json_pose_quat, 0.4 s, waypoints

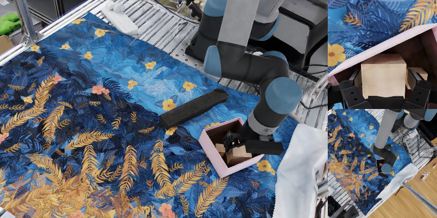R 391 297 54, 0 -1 -100, 50 -87 0, 68. Camera 913 215 776, -57 -22 -79, -51 85 13
{"arm": {"position": [0.391, 0.297, 0.054], "rotation": [0.003, 0.966, 0.258, -0.003], "gripper": 0.068}}

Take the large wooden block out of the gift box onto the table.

{"arm": {"position": [0.391, 0.297, 0.057], "rotation": [0.000, 0.966, 0.258, 0.000], "gripper": 0.017}}
